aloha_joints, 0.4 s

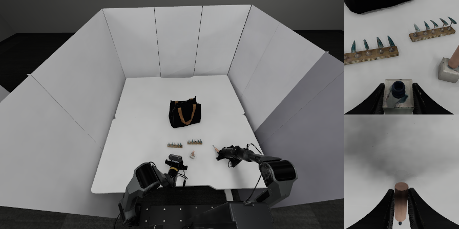R joints 6 100 -39 41 10 111, 333 -251 45, 40 16 -90, -55 83 -10, 13. L joints -59 114 -34 -49 -50 14, 296 42 57, 80 -27 -53, -32 -95 1, 27. Camera -56 78 963, 63 0 -78, -1 -100 -2
[-1.027, 1.998, -0.595, -0.855, -0.870, 0.239, 0.27, 0.097, 1.747, -0.679, 0.707, 0.176, 1.941, 0.13]

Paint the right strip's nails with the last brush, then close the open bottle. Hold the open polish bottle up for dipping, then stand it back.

[-0.909, 2.010, -0.732, -0.482, -0.829, 0.084, 0.00, 0.150, 1.779, -0.795, 0.313, 0.013, 1.762, 0.00]
